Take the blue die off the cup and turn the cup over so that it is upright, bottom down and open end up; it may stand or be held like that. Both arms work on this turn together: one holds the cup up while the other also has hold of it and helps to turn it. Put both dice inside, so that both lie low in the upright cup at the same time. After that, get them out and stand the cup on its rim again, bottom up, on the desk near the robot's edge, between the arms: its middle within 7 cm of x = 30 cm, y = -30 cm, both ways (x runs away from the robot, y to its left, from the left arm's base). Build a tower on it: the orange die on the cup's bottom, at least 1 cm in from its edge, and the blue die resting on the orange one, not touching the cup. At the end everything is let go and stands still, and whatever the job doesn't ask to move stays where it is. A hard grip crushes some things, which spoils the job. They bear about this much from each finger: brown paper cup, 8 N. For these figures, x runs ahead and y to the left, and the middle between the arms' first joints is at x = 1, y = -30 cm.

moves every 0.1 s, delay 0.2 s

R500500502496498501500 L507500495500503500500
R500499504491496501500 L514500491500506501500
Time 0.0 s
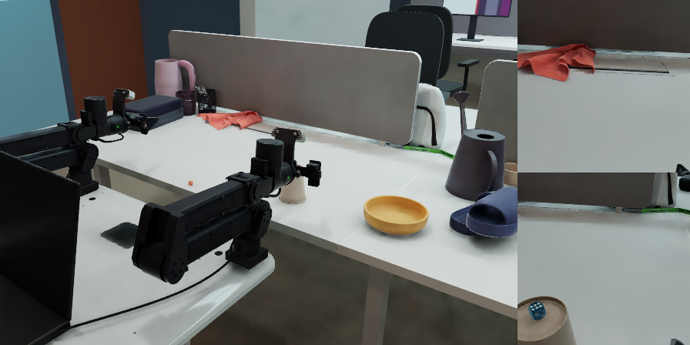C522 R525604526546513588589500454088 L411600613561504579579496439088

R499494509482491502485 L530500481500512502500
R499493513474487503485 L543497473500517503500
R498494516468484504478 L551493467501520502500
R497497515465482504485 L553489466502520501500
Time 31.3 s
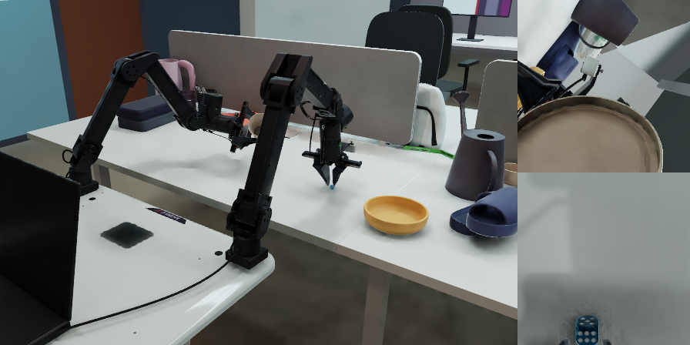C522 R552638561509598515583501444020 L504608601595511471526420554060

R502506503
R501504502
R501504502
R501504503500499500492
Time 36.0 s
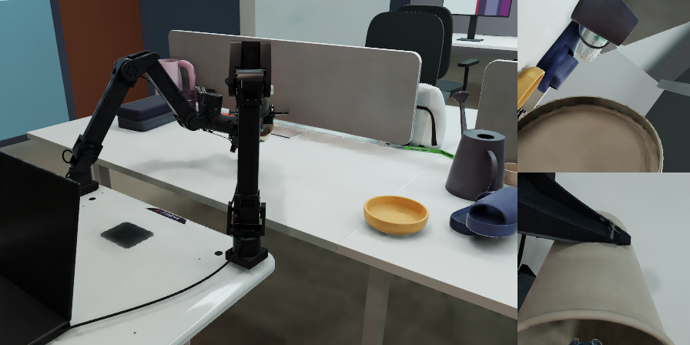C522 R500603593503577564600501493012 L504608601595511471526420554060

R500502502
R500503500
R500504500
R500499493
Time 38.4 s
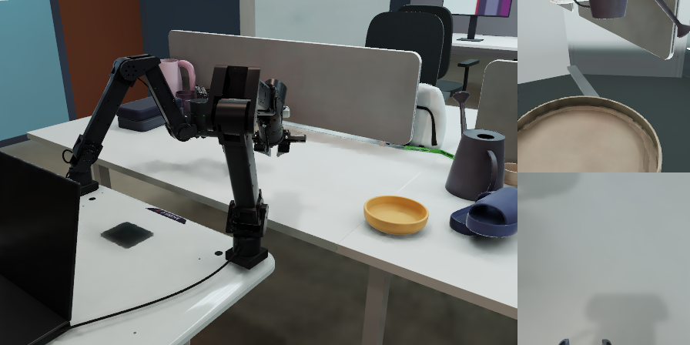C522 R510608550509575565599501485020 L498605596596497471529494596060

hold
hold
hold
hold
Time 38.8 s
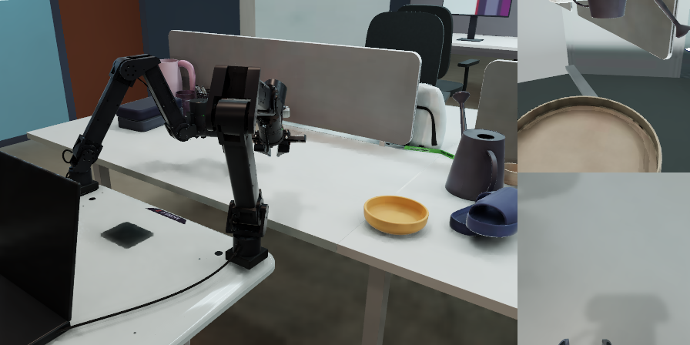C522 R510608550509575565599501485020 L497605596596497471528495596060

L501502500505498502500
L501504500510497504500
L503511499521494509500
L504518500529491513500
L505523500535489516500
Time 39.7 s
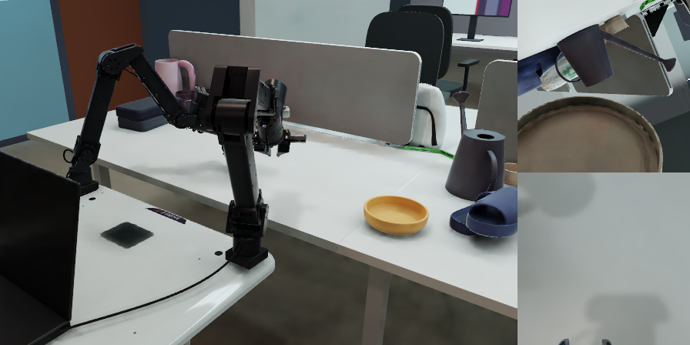C522 R510608550509575565599501485020 L500612595595530497519447582060

L505521501538493518500
L506521499537497518500
L507524496536501520500
L509525493532506521500
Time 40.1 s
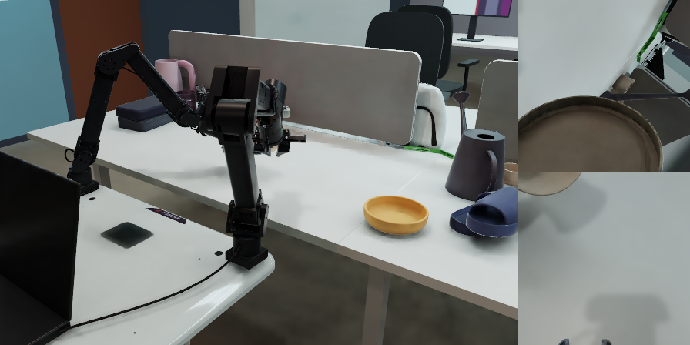C522 R510608550509575565599501485020 L503618594587544523528419551060

L511525490529510522500
L508518494525512518500
L505511497522512515500
L504504501519511511500
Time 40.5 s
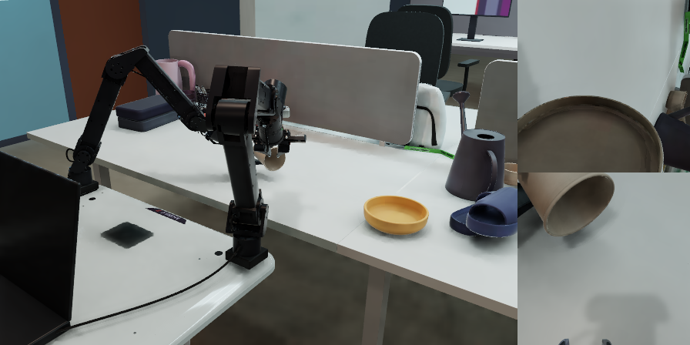C522 R510608550509575565599501485020 L507625590579553531551415515060

L503501501518510509500
L501502501516510508500
L501502502516509508500
L501501503515509507500
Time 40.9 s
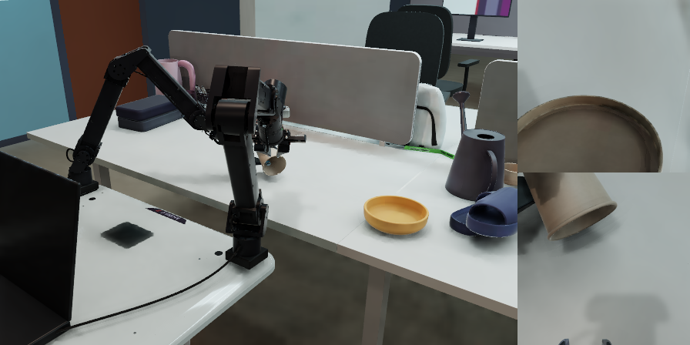C522 R510608550509575565599501485020 L508625590578554532559420490060

L500500504515509507500
L499500504515509506500
L500499504515509506500
L500496504518511505500
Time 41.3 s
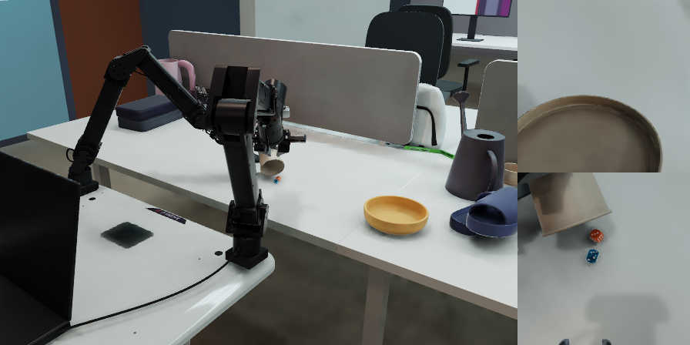C522 R510608550509575565599501485020 L508624591578553533562428470060

L499493504520513505500
L498486503525517502500
L497481501528520500500
L492481496529523497500
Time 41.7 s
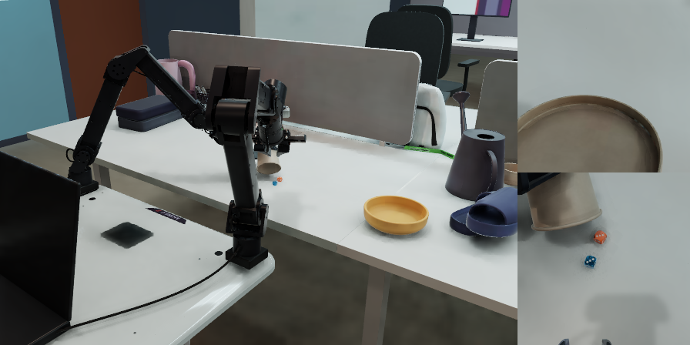C522 R510608550509575565599501485020 L507622592580550533559441445060

L486484492529524495500
L474493484527525492500
L464499477525527490500
L459501472524528489500
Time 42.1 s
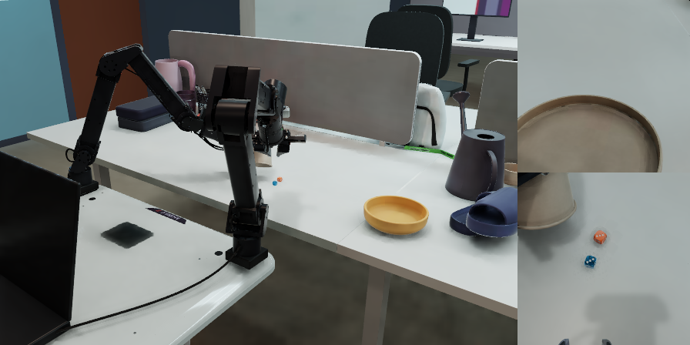C522 R510608550509575565599501485020 L500618589590536523536463415060

L458499471524528487500
L462498473522526488500
L466498476519523489500
L477497483514516491500
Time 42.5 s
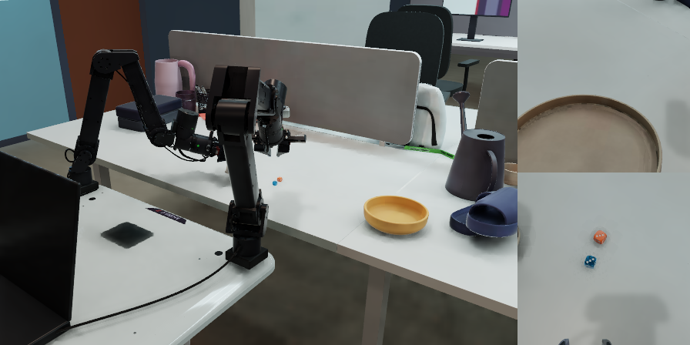C522 R510608550509575565599501485020 L483621580598522498501485401060

L485498488510511494500
L494500494505506497500
L498502497502503499500
L499502498
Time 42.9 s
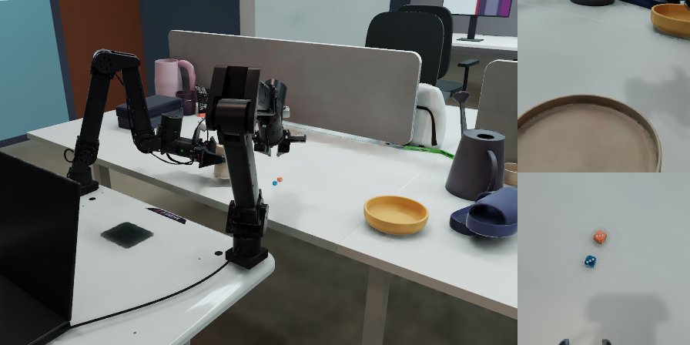C522 R510608550509575565599501485020 L477619575598514486486498401060

L499503499
L499503499
L500503499
L500502499
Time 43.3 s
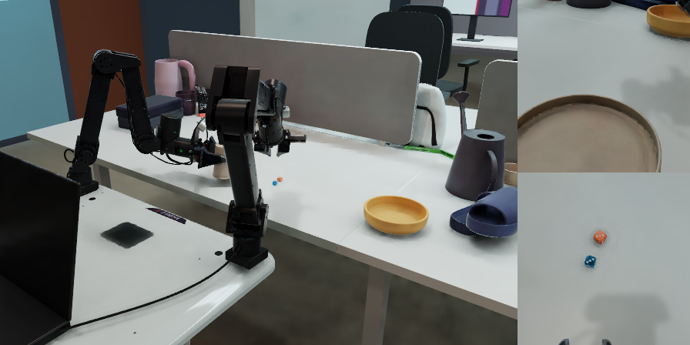C522 R510608550509575565599501485020 L477619575598514485485499401060

L500501499
hold
hold
R500504506497504502500 L500503500
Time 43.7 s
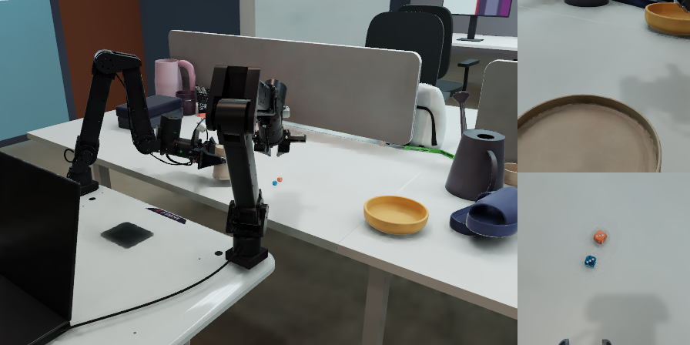C522 R510608550509575565599501485020 L477620575598514485485499401060

R501508511494507503500 L500506500
R505518523488516506500 L500510500
R507526533483523508500 L500512500
R508533538479529510500 L500509500
R508535539477531511500 L500505500
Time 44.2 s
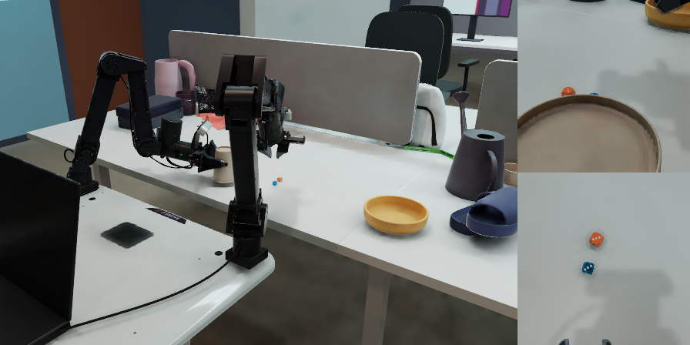C522 R511615559512584552595505470020 L477624575598515485485498401060

R507532533479529510500
R505528525481525508500
R503518514486518505500 L500501500500501501524
R502511506490512503500 L500501500500501501524
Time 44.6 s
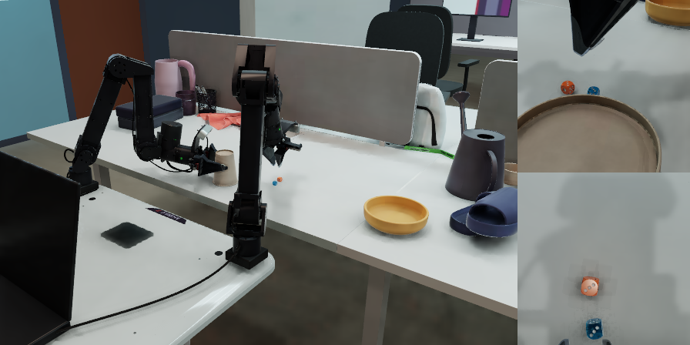C522 R513627575513596524578504438020 L477625575598514485485499401060

R502504499494506501500 L500501500500500501514
R501501497496503500500
R501500495497501500500 L493498501
R501500496 L486498503
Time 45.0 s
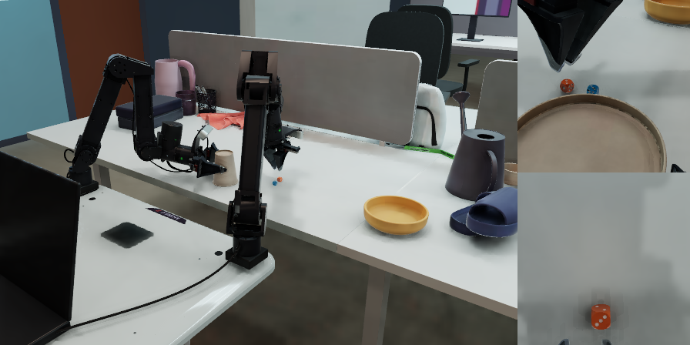C522 R514630577512598515572502431020 L477625574598515484484499401083

R501501496 L470495506
R500501496 L458491507
R500500497 L450488508
L446488508
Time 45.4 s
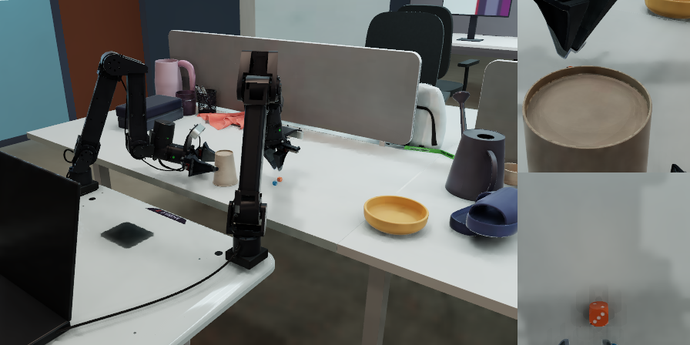C522 R514630577512598514572501431020 L466625577598516485486498401083

L452490506
L459492503
L472497501
L482500499
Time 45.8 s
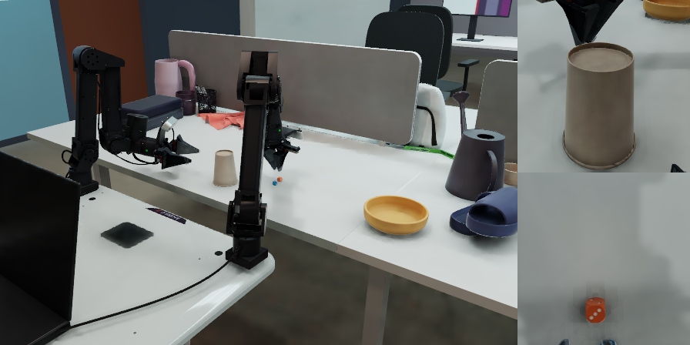C522 R514630576512598513572501430020 L447619580598514486486500401083

L491502499
L496502498
L499502498
hold
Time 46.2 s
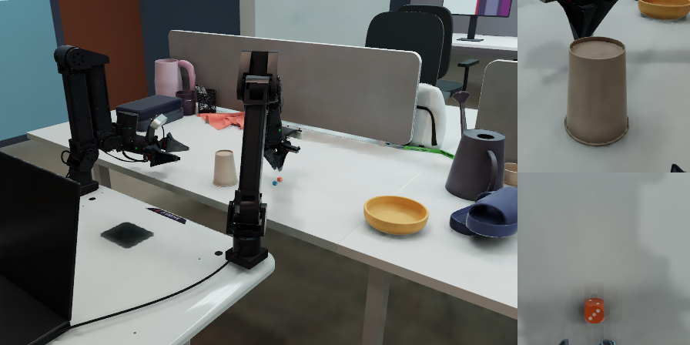C522 R514630576512598513572500430020 L443619580598514485485500401083

hold
R501505500500499500500
R502510500500497500500
R503519501500494500500
R503524502501492500500
R502521503501494500500
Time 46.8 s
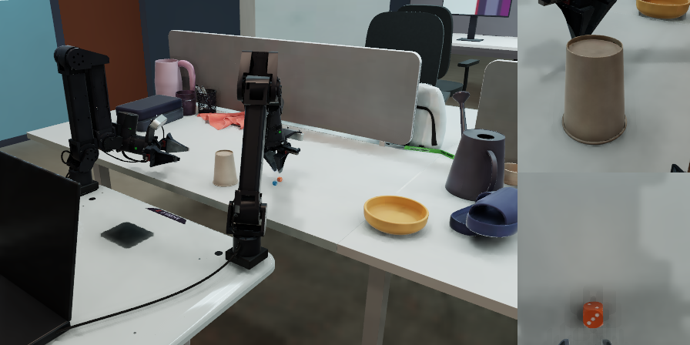C522 R514634576512598513573500432020 L442619580598514484484499401083

R500515505501497501500
R499510504
R499507502
R498505502
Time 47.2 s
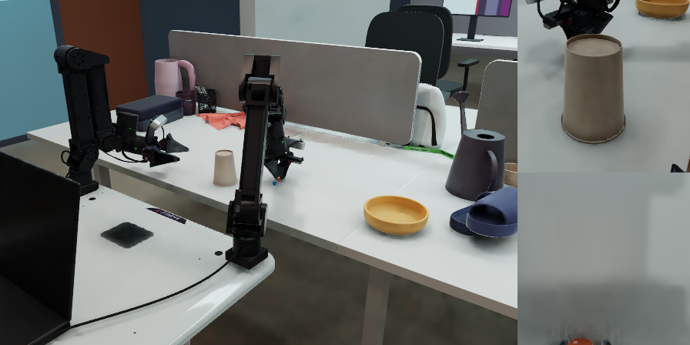C522 R516640577512598514576499435020 L442619580598514484484499401083

R498505502
R498504502501499501492
R498504502501499501492
R498505501501499501489
R499505499500499500493
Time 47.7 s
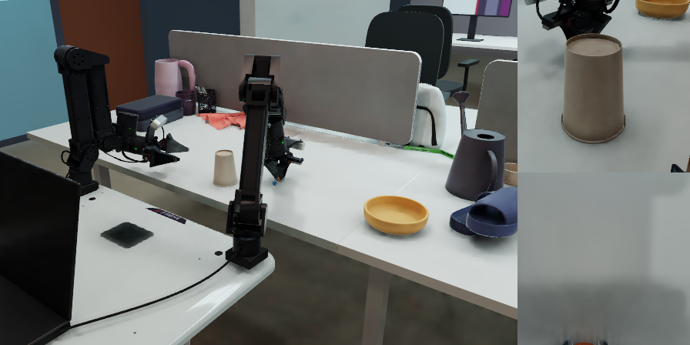C522 R515640577512598515576501435013 L442619580598514484484499401083

R499504499
R499504499
R499504499
R499498499
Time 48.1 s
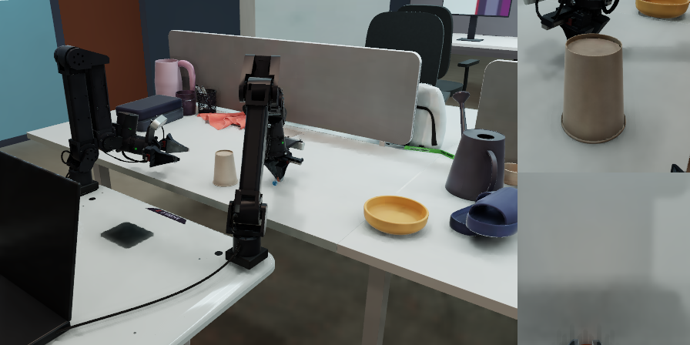C522 R516640577512598515576501435011 L442619580598514484484499401083

R499491499
R494472498499494500490
R488453499500488500490
R479441500501482500490
R473440499501478501490
R462451496499473501490
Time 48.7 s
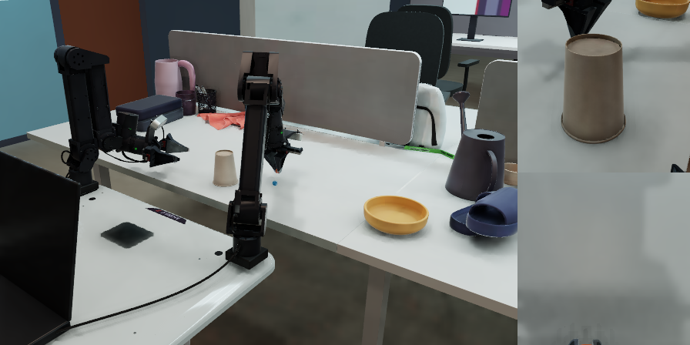C522 R512626578511598516583500445010 L442619580598514484484499401083

R454458495499470501490
R441474495499467501490
R434485495500466501490
R438493496500469501490
